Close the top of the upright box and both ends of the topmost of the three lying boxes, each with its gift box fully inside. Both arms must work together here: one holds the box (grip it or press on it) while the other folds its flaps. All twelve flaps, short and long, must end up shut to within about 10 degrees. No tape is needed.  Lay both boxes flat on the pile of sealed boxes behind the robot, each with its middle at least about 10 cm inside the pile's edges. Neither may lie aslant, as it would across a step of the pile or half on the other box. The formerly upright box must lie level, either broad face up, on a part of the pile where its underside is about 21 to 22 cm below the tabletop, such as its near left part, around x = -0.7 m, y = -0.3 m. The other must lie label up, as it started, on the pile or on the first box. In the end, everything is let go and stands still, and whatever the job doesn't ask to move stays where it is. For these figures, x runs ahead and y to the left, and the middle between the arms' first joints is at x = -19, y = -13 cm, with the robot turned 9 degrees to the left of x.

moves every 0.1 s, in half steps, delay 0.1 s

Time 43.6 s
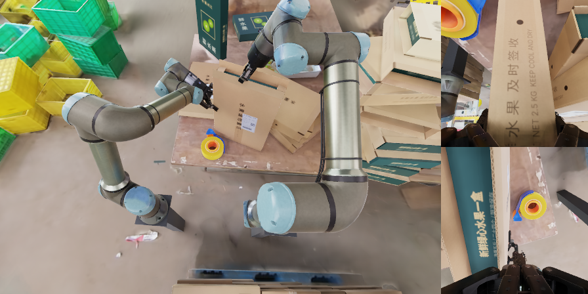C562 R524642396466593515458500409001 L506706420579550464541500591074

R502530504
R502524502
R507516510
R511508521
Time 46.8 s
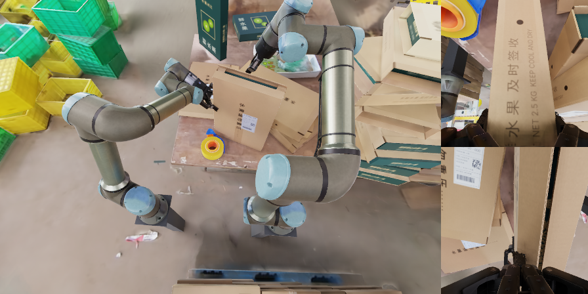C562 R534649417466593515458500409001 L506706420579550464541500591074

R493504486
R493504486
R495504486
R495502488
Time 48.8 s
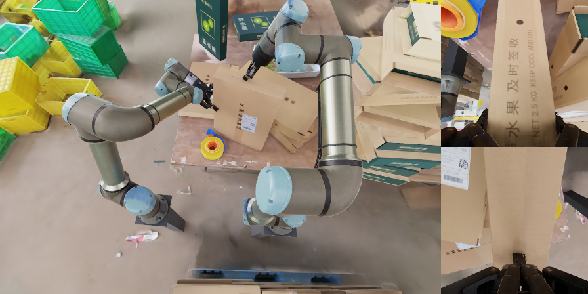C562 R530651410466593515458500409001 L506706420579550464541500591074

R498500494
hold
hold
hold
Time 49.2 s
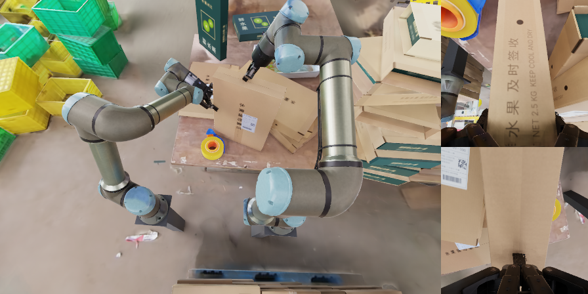C562 R530652409466593515458500409001 L506706420579550464541500591074

hold
R500502500
R500504500
R500504500
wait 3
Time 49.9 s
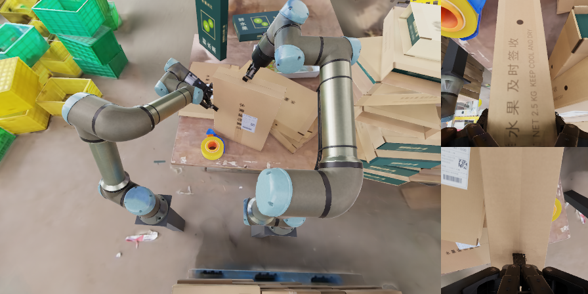C562 R530652409466593516458500409001 L506706420579550464541500591074

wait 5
R500486500500500500540
R500468500500500500540
R506472498493500488540
R512492497488500473540
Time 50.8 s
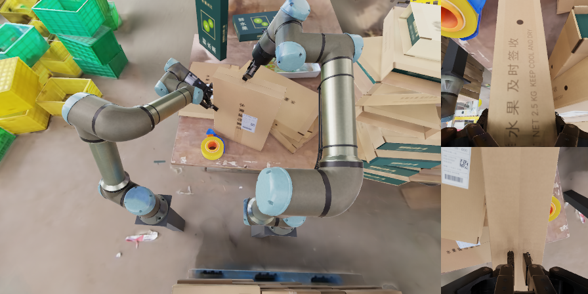C562 R530648409467593515458500409019 L506706420579550464541500591074

R516506495482500463540
R516506493484500463540
R516504493484500465539
R516506493484500465527
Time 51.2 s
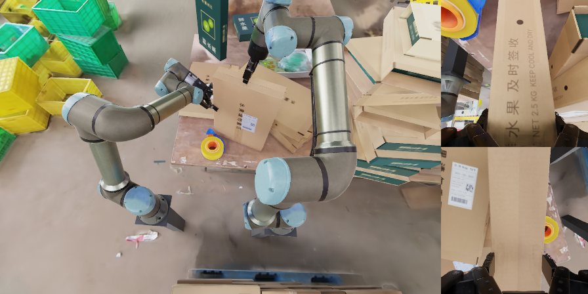C562 R533649407488599506458500409067 L506706420579550464541500591074

R510516497489500477515
R504526500494500492500
R500532502
R500528500
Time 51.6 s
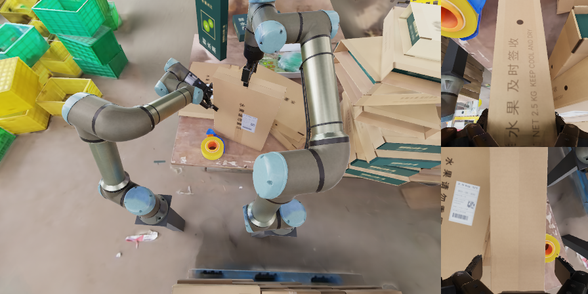C562 R535653407500600500458500409088 L506706420579550464541500591074

R500526500
R500522500
R500518500
R500516500
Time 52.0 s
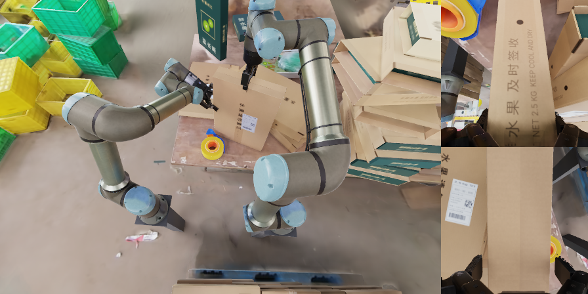C562 R535657407500600500458500409088 L506706420579550464541500591074

R500516500
R500516500
R500514500
R500512500
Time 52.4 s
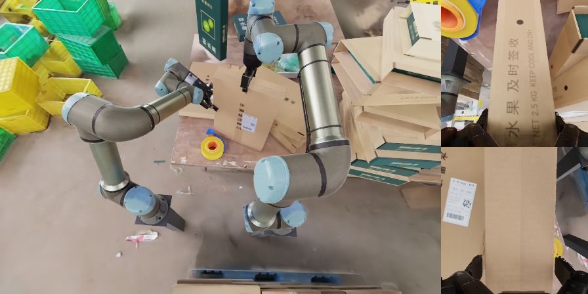C562 R535659407500600500458500409088 L506706420579550464541500591074

R500510500
R500510500
R500508500
R500508500
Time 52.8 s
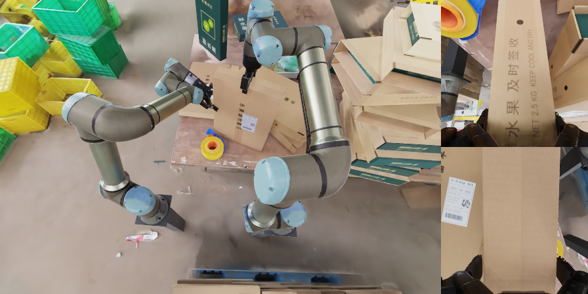C562 R535662407500600500458500409088 L506706420579550464541500591074

R500508500
R500508500
R500506500
R500504500
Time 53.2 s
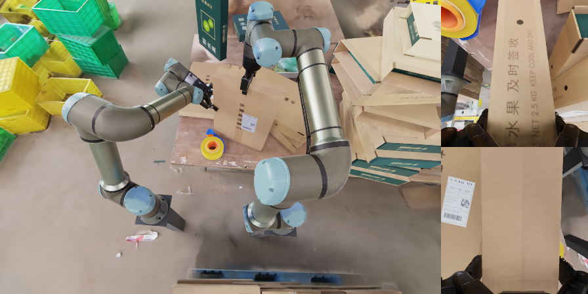C562 R535663407500600500458500409088 L506706420579550464541500591074

R500504500
R500506500
R500506500
R500506500
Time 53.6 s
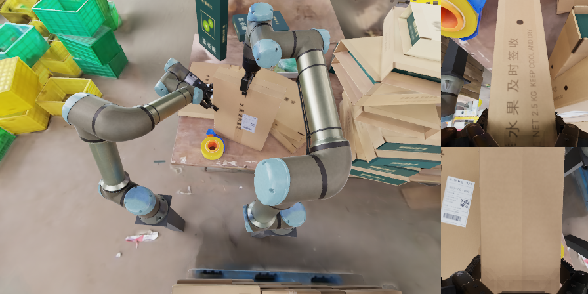C562 R535664407500600500458500409088 L506706420579550464541500591074

R500504500
R500504500
R500504500
R500506500
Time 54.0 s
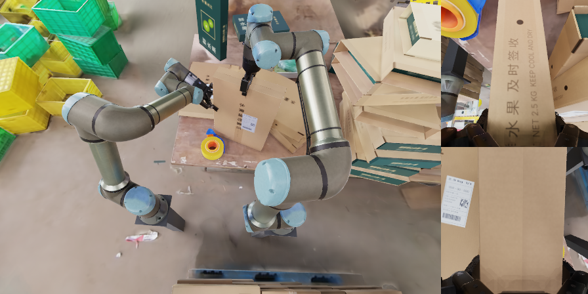C562 R535665407500600500458500409088 L506706420579550464541500591074

R500504500
hold
hold
hold
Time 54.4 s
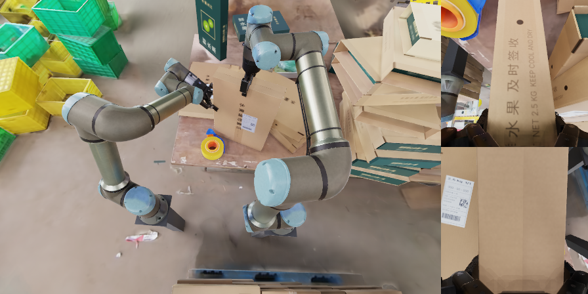C562 R535666407500600500458500409088 L506706420579550464541500591074

hold
R500500500500500500460 L500500500500500500514
R500500500500500500460 L500500500500500500514
R500500500500500500460 L500500500500500500514
R500498500500500500460 L500502500500500502508
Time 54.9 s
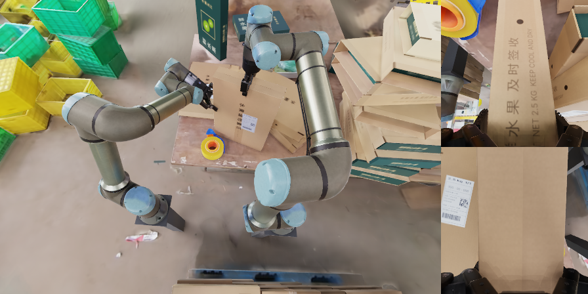C562 R535665407500600500458500409074 L506705420579549464541500591084

R500498500500500500460
R500498500500500500460
hold
hold
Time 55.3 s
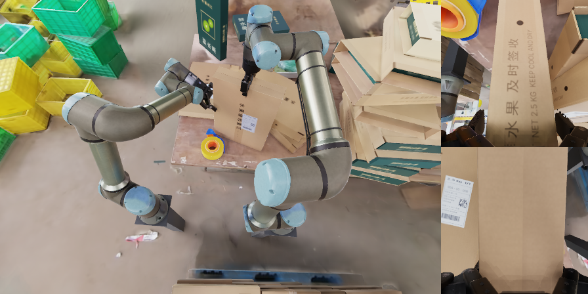C562 R535665407500600499458499409074 L506706420579550464541501591087

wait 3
L490494503
L482488507
R500492502 L475484511
R500484502 L475484513
R500474500 L475484513
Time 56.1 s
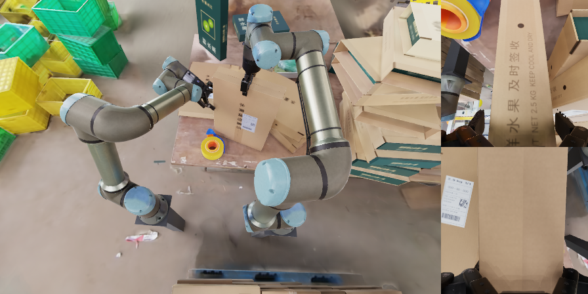C562 R535664407500600499458499409074 L503704421579550464542501591087

R500470498 L475484513
R500468500 L481488509
R500468500 L486492507
R500468500 L490494505
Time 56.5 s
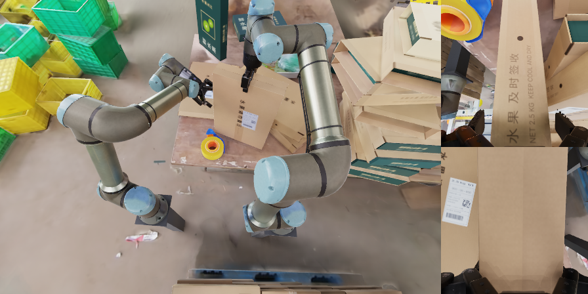C562 R535659407500600499458499409074 L500702423579550464542501591087

R500468500 L490494505
R500468500 L492494504
R500468500 L492494504
R500476500 L492496504
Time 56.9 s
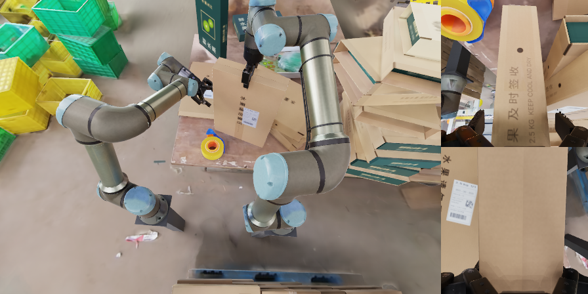C562 R535653407500600499458499409074 L498701423579550464542501591087

R500478496 L492496504
R498476492 L492494504
R497470490 L492494506
R497470490 L490494505
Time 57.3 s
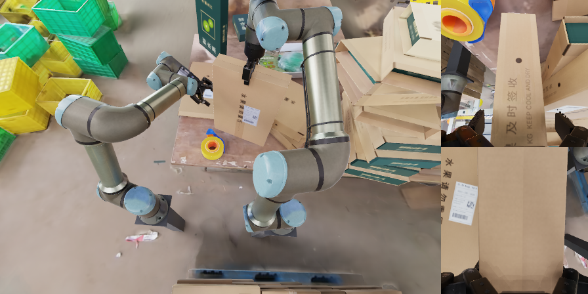C562 R534648406500600499458499409074 L497700424579550464542501591087

R497472488 L490496505
R497470488 L490496503
R496480492 L494496504
R497484486500498500490 L498498508506502496500
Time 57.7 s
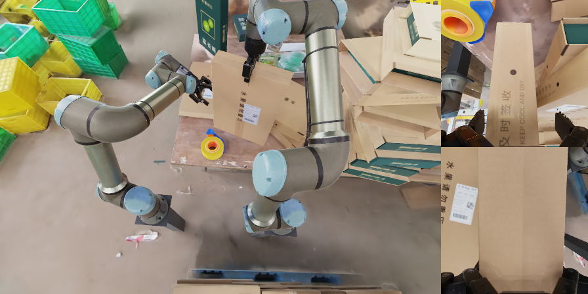C562 R534642404500600499458499409074 L496699424579550464542501591087

R495486480500496500490 L501498512510504495500
R494480472500494500490 L503500516512506495500
R492478471502494500490 L505502516510506495500
R492480471502494500490 L503504516510506495500
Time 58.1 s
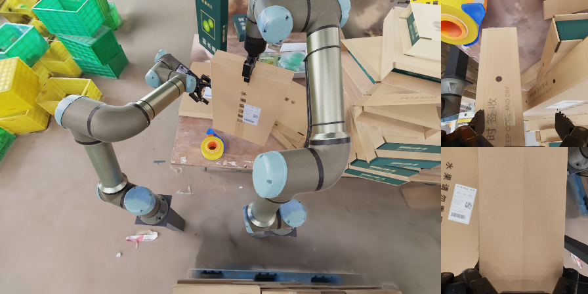C562 R533640400500600499460499408074 L496698426579550465544494590087

R494480472502494500490 L503504516510506495500
R495488480 L503502514506506496500
R495488478500492500490 L503502512508506496500
R494490474500490500490 L503502514508506494500
